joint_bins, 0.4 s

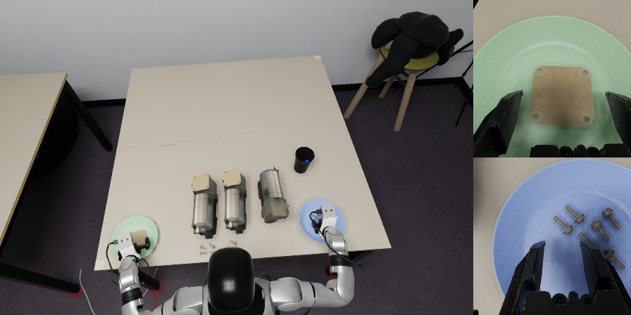R joints -2 -66 -13 2 60 50 13, 276 -343 41, 63 2 -77, 0 -100 -2, 33. L joints 16 59 33 -2 -55 41 -10, 254 386 37, 77 13 -63, 17 -98 1, 81. Camera -86 -8 1174, 52 -2 -85, -7 -100 -2

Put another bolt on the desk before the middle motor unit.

127 128 128 129 128 128 128 108 128 128 128 128 128 128 128 255
